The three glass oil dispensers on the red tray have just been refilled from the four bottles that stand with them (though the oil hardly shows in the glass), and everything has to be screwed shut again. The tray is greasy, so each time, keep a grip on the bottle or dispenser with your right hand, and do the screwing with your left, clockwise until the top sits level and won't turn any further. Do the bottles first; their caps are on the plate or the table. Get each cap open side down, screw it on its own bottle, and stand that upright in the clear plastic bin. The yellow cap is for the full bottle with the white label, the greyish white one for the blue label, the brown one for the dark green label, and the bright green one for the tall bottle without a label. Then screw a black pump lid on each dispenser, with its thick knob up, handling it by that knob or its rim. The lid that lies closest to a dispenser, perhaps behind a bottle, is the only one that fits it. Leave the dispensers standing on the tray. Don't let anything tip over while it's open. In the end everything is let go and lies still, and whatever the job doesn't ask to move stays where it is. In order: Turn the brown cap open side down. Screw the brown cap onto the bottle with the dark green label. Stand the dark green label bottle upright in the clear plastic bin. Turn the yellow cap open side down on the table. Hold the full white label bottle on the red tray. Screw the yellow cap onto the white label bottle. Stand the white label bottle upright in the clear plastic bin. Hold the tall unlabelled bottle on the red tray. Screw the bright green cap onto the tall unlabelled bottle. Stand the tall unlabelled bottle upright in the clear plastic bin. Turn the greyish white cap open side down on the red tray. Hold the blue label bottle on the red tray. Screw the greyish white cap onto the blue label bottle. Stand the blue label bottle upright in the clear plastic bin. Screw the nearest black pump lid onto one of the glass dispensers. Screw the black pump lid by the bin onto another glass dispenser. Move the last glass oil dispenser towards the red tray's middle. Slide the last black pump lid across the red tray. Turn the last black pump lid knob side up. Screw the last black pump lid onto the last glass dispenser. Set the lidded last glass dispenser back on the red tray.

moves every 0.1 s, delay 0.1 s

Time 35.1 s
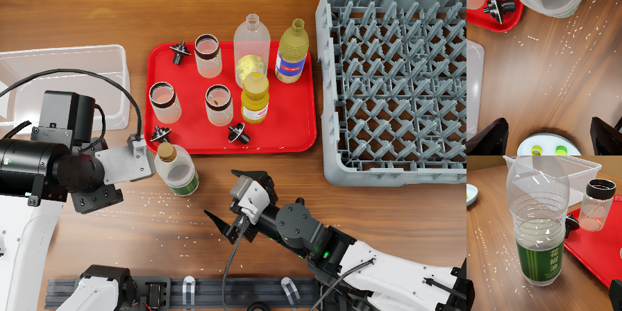C572 R494685294420531552554500584093 L441665296501597522541520411060

R548470503501511501500 L461523498509449492500
R545475503501511500500 L471515500507465495500
R541478503501510500500 L480510500505477497500
R530478505502509501500 L489505501503488498500
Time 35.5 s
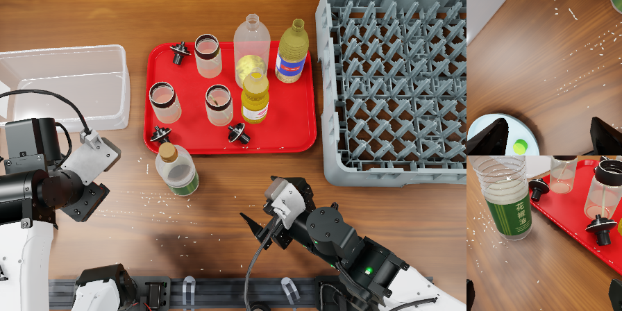C572 R513688292432546557564500577093 L429673295493595531580523445060

R521474507504507503500 L494502501502493499500
R508469507506504505500 L497500501501497499500
R500463508508502507500 L497500502
R496461507509500508500 L497500502
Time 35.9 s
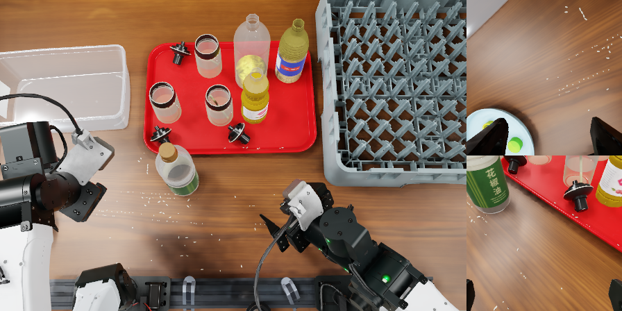C572 R521692291439553559570500571093 L428673294492594532584524451060

R495460508510500508500 L498500502
R495460508510500508500
R495460508510500509500
R496467506508500507500
